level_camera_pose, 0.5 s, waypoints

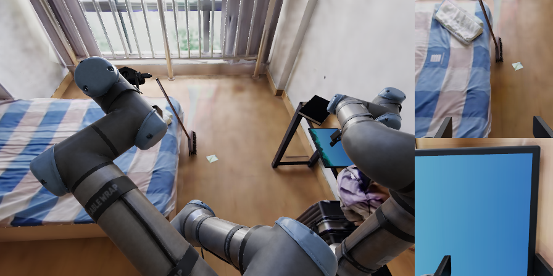R 645 764 582, -12 99 -1, 99 12 1, 88. L -215 484 475, -3 87 49, 100 0 6, 88. Camera 769, 1 77 63, 100 -1 0
R661691396488599499599512501088 L446621369497587549600500506088

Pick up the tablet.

R663687396488599500599512501088
